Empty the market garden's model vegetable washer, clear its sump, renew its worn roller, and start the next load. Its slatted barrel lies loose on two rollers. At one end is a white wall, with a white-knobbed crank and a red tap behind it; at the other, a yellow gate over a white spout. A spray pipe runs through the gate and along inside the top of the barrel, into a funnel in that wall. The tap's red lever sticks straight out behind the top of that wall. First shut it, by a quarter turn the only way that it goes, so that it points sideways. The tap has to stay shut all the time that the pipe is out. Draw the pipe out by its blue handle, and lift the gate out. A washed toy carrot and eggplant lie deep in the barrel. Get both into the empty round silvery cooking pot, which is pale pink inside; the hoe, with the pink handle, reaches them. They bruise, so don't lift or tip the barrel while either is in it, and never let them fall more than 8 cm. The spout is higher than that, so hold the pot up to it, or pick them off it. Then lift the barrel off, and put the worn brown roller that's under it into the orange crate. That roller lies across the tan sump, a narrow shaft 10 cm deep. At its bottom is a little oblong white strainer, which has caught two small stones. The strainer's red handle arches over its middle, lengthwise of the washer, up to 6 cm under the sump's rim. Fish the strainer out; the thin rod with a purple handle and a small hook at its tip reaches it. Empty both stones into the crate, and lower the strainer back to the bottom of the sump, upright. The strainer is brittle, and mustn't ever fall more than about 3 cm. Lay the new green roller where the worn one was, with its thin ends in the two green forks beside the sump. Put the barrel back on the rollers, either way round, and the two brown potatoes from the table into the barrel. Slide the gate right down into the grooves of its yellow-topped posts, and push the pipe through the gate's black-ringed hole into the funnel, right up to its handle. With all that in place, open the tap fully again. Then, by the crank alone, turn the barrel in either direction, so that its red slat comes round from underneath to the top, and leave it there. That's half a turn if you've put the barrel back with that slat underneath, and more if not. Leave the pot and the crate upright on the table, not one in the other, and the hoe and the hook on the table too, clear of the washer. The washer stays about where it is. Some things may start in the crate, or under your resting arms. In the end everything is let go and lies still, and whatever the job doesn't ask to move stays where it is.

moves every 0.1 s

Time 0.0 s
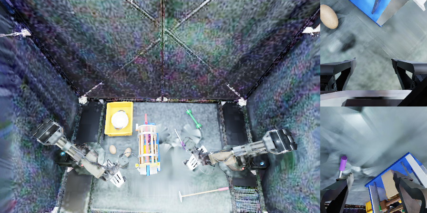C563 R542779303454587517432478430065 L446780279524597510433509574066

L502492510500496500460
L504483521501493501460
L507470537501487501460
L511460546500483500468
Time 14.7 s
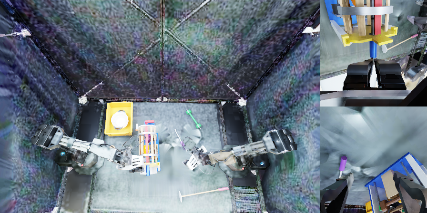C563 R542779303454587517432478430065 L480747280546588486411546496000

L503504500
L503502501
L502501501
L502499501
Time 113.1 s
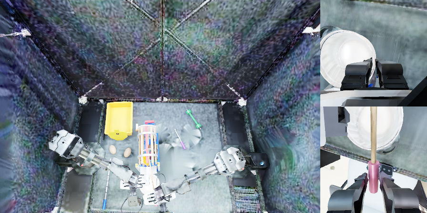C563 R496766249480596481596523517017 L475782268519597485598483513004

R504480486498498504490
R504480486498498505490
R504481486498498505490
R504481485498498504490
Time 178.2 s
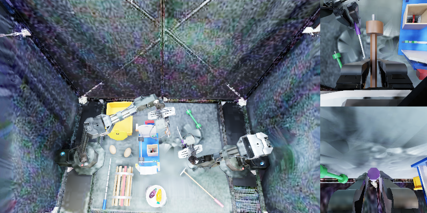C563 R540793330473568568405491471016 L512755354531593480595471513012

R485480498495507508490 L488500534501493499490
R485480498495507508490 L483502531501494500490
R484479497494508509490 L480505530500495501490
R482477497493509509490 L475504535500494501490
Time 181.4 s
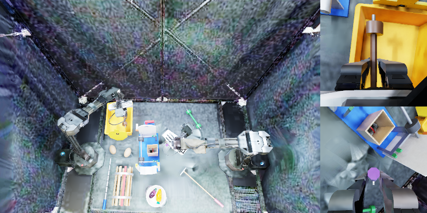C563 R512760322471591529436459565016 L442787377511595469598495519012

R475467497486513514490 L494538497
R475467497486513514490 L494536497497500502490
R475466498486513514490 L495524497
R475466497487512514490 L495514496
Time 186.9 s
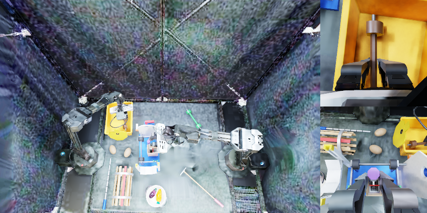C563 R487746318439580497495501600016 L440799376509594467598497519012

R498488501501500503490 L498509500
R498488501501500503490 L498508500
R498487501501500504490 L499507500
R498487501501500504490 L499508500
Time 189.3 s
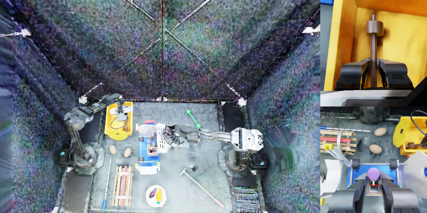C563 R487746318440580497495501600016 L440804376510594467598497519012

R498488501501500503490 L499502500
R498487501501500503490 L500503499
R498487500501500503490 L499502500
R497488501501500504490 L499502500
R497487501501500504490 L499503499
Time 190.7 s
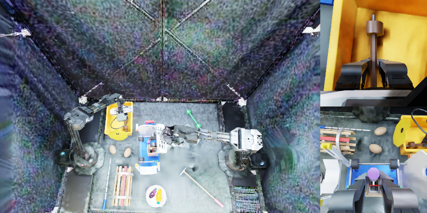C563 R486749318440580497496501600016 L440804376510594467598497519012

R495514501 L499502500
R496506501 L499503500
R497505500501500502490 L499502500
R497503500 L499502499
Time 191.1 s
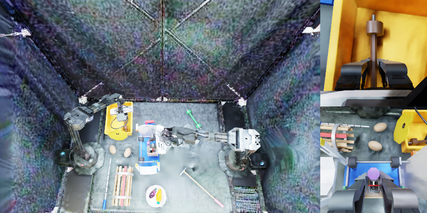C563 R486755318441581497496501600016 L440804376510594467598497519012

R497505500 L499502500
R497500499 L499503499
R497499499 L499502499
R498498499 L500503499
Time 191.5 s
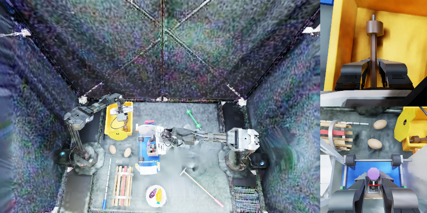C563 R486759319441581497496500600016 L440804376510594467598497519012

R497498499 L500503499
R497498499 L499502500
R497499499 L499503500
R497496499 L499502500
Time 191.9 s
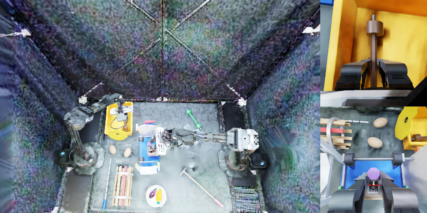C563 R486762318441581497496500600016 L440804376510594467598497519012

R497493499 L499502499
R497491499 L499503499
R497491499 L500502500
R497491499 L499502499
R497492499 L499502499
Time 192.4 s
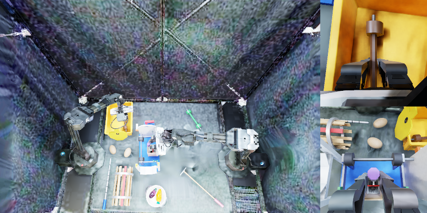C563 R485762319441581498496500600016 L440804376510594467598497519012

R498493499 L499502500
R498492499 L499503500
R498492498 L499502499
R498492498 L499502499
R498492498 L499503499
R498492499 L499502499
R498492498 L499502499
R498492498 L499502500
R498492498 L500502500
R498492498 L499502500
R498492498 L499502500
R499493498 L499502500
R498493498 L499502499
R498494499 L499502499
R498494499 L499502500
R499495499 L499502499
R499495499 L499502499
R499496499 L499502500
R499496499 L499503499
R499495499 L499503500
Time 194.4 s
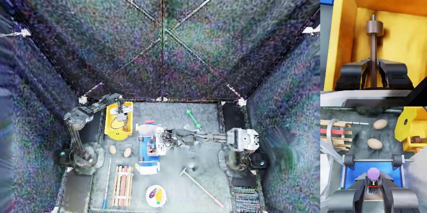C563 R485761318440580498496500600016 L440804376510594467598497519012

R499496500 L499502499
R499497499 L499502500
R500498499 L499502499
R500497500 L499502499
L499503500
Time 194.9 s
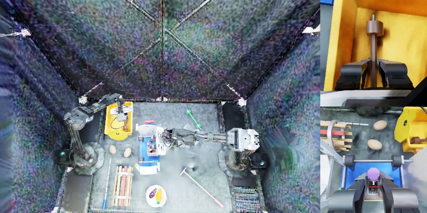C563 R485760318440580498496500600016 L440804376510594467598497519012

L499502499
L499502499
L499502500
R500503500 L499502499
R499506500 L499502499
R499509499 L499502500
R501513499 L499503499
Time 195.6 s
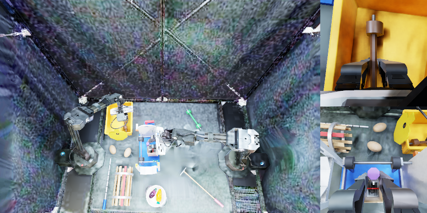C563 R484760319438579498496499600016 L440804376510594467598497519012

R502515499 L499502499
R502518499500500497490 L499502499
R502519499500500497490 L499503500
R502520498499500497490 L500503500
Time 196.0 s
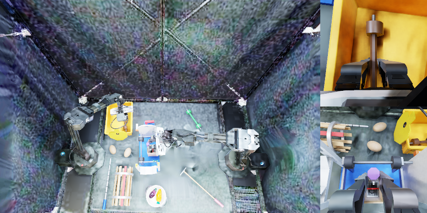C563 R484761319438578498496499600016 L440804376510594467598497519012

R502522499499500497490 L499502499
R502522499499500497490 L499502499
R502523498499500497490 L499502499
R502521500 L499502499
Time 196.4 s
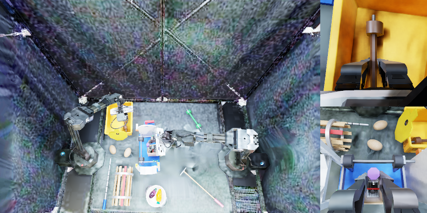C563 R484764318438578498496499600016 L440804376510594467598497519012

R502521500 L499503499
R502522500 L499502499
R502523499 L499502499
R502520499 L499502500
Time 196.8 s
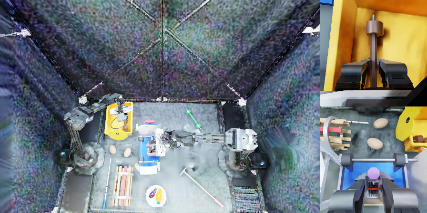C563 R484767318438579498496499600016 L440804376510594467598497519012

R502517500 L499503499
R502514500 L499503499
R503513500 L499503500
R503513500 L499502499
R503514500 L499502500
R502513499 L499503499
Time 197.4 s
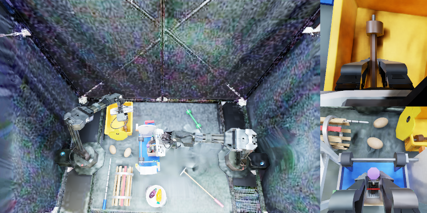C563 R484768318438579498496500600016 L440804376510594467598497519012

R502514500 L499503499
R502510500 L499502499
R503509500 L499502499
R502509499 L499502499
R502509500 L500502500
R502508499 L499502500
R502509499 L499502499
R502508499 L499502499
R502509499 L499503499
R503509500 L499503499
R502508499 L499503499
R502508499 L499502500
R502508500 L499502499
R502508499 L499502499
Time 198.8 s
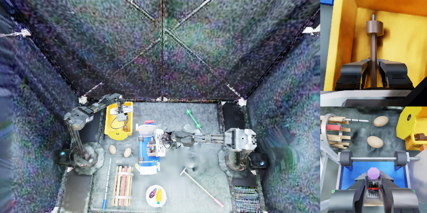C563 R484769318439579498496500600016 L440804376510594467598497519012

R502508499 L499502499
R502507499 L499502499
R501504500 L499502500
R501503499 L499503499
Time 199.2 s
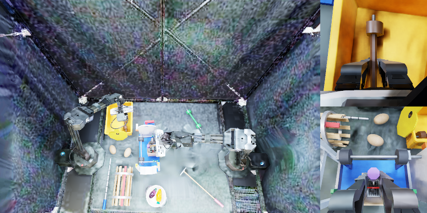C563 R485770318440580497496500600016 L440804376510594467598497519012

L499502499
L499502499
L499502499
L499502499
R504499501 L499502499
R508499501 L499502499
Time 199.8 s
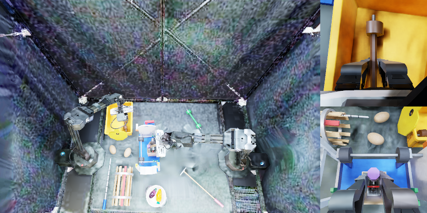C563 R486772318441580497496500600016 L440804376510594467598497519012

R512497502 L499502499
R513493503 L499503499
R510489503 L499502499
R506486505 L499503499
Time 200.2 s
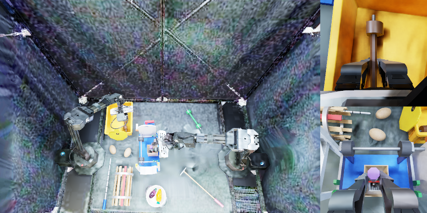C563 R489771317441581497495500600016 L440804376510594467598497519012

R502482505 L499503499
R500479506 L499502499
R497475507 L499502499
R495471506 L499502499
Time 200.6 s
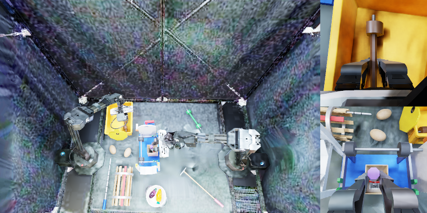C563 R489768317442581496494501600016 L440804376510594467598497519012

R495467506 L499503499
R495465506 L499502500
R496462506 L500502500
R497460505 L500503500
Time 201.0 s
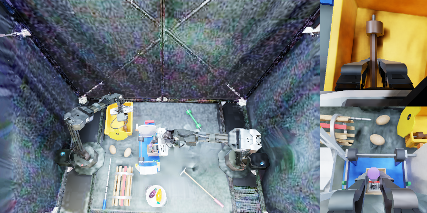C563 R488760317442582496495501600016 L440804376510594467598497519012

R498458505 L499502499
R499457506 L499502499
R499459505 L499502499
R500458505 L499502499
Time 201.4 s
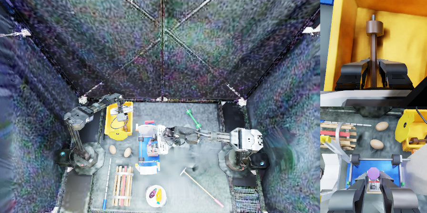C563 R488751317442581496494501600016 L440804376510594467598497519012

R500457505 L499502499
R500455506501501503490 L500503500
R500455505 L499502499
R500457506 L499502499
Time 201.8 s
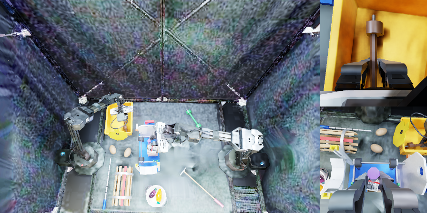C563 R488739317442581496494500600016 L440804376510594467598497519012

R500469505 L499502499
R500481505 L500502500
R500489505 L499503499
R500491506 L499502499
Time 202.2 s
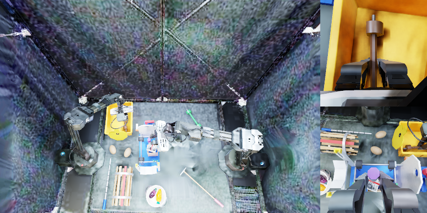C563 R488735317441581496494500600016 L440804376510594467598497519012

R500491506 L499502499
R500491505 L499503499
R500491505 L499503499
R500491506 L499502499
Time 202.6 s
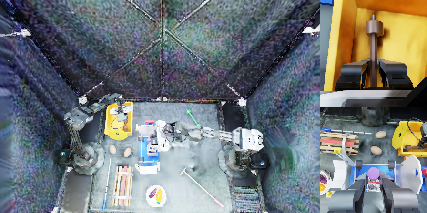C563 R488735317441581496494500600016 L440804376510594467598497519012

R500491505 L499503499
R500491505 L499502499
R500491505 L499503499
R500491505 L499502499
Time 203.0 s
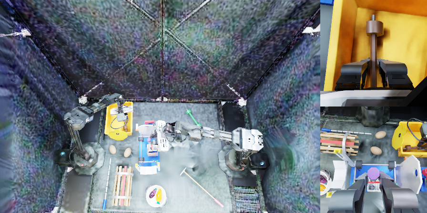C563 R488735317441581497494500600016 L440804376510594467598497519012

R500492505 L499502499
R500494504 L499503499
R501495503 L500502500
R501496502 L500502500
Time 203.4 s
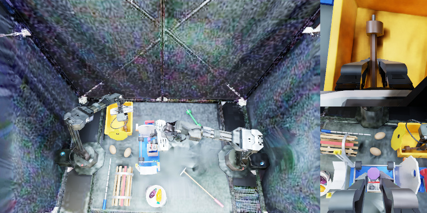C563 R488734318441580497495500600016 L440804376510594467598497519012

R501496502 L500502500
R501496502 L499502499
R501496502 L499502499
R501496502 L499502499
R501496501 L500503500
R500497502 L499503499
R500498502 L499502499
L499502499
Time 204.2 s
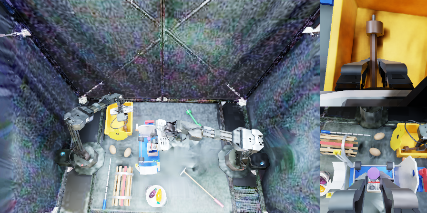C563 R488733318440580497495500600016 L440804376510594467598497519012

L499502499
L500502500
L499502499
R508500501500494500490 L500502500500500500517
R516500505500488500490 L499502499500500500517
R526503509500483499490 L499502500500500500514
R531508510500480499490
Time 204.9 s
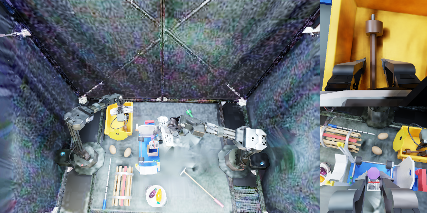C563 R493732321440579489479498598016 L440804376510594467598497519027

R533510508499479498490 L500491500
R533511506498479498490 L500482500
R533513505498478498490 L501469501
R532515505498478498490 L502460504
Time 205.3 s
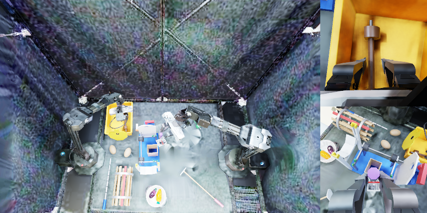C563 R505733324445580474454497589016 L439800374509593465598498518027

R532517506498478498490 L502461505503499500500
R532518505497478498490 L502466505503499500500
R533519505497478498490 L502477505
R533520505498479498490 L503486505
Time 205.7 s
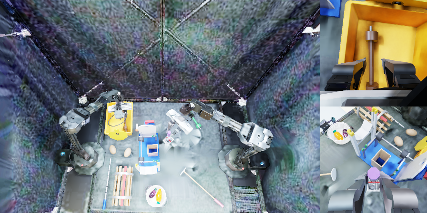C563 R516737327454580461432496573016 L439792375508593465598498519027

R532524505497479498490 L503491504
R532527505497478498490 L503492505
R529533505497480497490 L503491505503500499500
R525536504497483497490 L503492504
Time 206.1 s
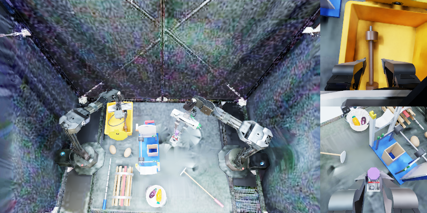C563 R526744330465580451416495553016 L439792375508593465598498519027

R518532502497488497490 L503492505503500499500
R511531499497493497490 L503492504
R505529498497496497490 L503492504
R502528498497498497490 L503492504
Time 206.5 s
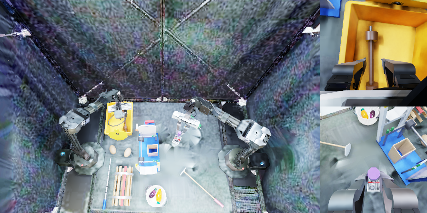C563 R529751331469580448412496546016 L439792375508593465598498519027

R502523498497499497490 L503492504
R502521497497499498490 L503493504
R502519498498499498490 L503493504
R502518497498499498490 L503494504
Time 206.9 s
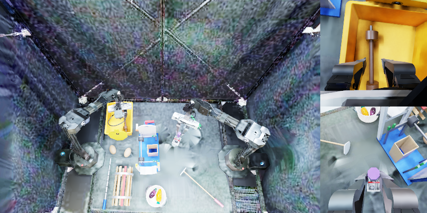C563 R529755331470580448411496546016 L439791375508594466598498519027

R502516497497499498490 L503495503
R502516497497499498490 L503495502
R502516497497499498490 L503495502
R501515497498499498490 L503495502
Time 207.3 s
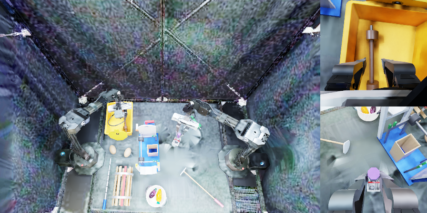C563 R529757331470580448411496546016 L439791375509594466598498519027

R502514497497499498490 L502495502
R502512496497499498490 L502495502
R502510497497500497490 L502495502
R502509497497499498490 L503495502
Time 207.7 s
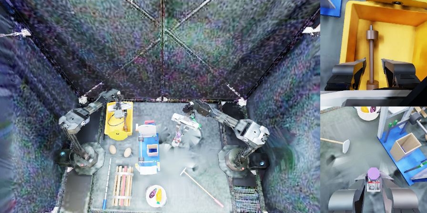C563 R529758331470580448411497546016 L439791375508594466598498519027

R502509497497499498490 L503496502
R502509497497499498490 L503495503
R502509497497499498490 L503495502
R501509497498500498490 L503495503
R501508497498500498490 L502495502
R502508496497500498490 L503496502
R503508497497499498490 L503496502
R502508497497499498490 L503496502
R502508496498499498490 L503496503
R502508497498500498490 L503496502
R502508496497499498490 L503496502
R502508497497499498490 L502496501
R502508497497500498490 L502496502
R502508496497499498490 L502497501
R502508497497499498490 L502497501
R502508496497499498490 L502497501
R502508497498500498490 L502497502
R502508497498499498490 L502497501
R502507497498499498490 L502497501
R502508497497499498490 L502497501
R502508497497499498490 L502497501
R502508497497500498490 L502497501
R501514497497499497490 L502497501
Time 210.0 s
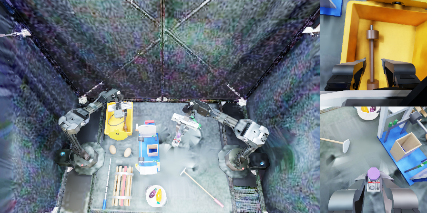C563 R529759331470580448411497546016 L439790376509594467598497519027

R500519497497499497490 L502498502
R500524497497499497490 L501499501
R501526497496499497490
R501526497497499497490
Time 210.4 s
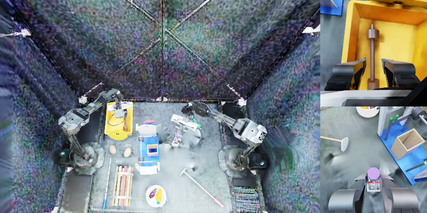C563 R529764332471580447411498546016 L439790376509594467598497519027

R501524497497499497490
R502519497497499497490
R502517495497499497490
R503517495497499498490
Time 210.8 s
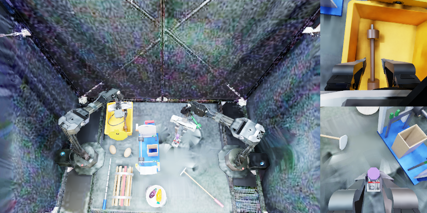C563 R528767332472580447411499546016 L439790376509594467598497519027

R503516495497499498490
R502516495497499498490
R503517495497499498490
R503516495497499498490
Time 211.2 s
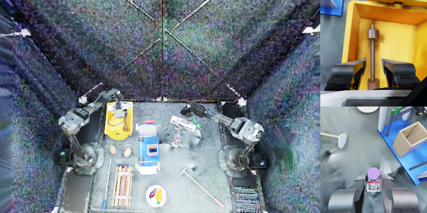C563 R528770332472580447411499546016 L440790376509594467598497519027

R503513495497499498490
R503511496497499498490
R503510495497499498490
R503509495497500498490
R503509495497500498490
